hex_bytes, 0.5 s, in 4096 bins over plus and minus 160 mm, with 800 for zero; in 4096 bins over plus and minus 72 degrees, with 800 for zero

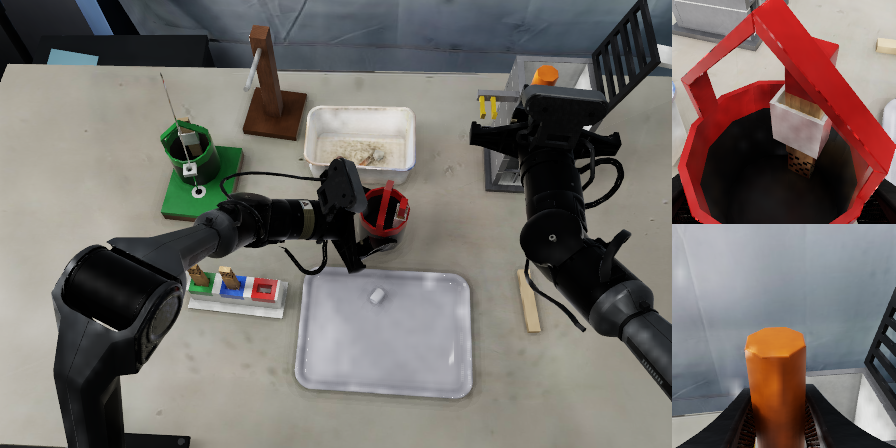R 231 554 441, 12 18 98, 99 0 -12, 24. L 45 779 391, 81 53 25, 26 5 -96, 75. Camera 850, -2 90 44, 100 3 0

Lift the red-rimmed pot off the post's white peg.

6166B29A882E7FE7FDFFF7078168917F87FE7FB80C
